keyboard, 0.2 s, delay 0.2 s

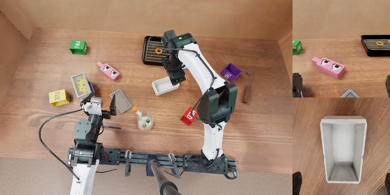R 130 713 394, -1 100 0, 35 0 -94, 90. L -177 675 269, 16 8 98, 99 -1 -16, 95. Camera 858, 1 93 37, 100 -1 0

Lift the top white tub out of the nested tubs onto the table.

R> d1 f14 s2 k1 x1
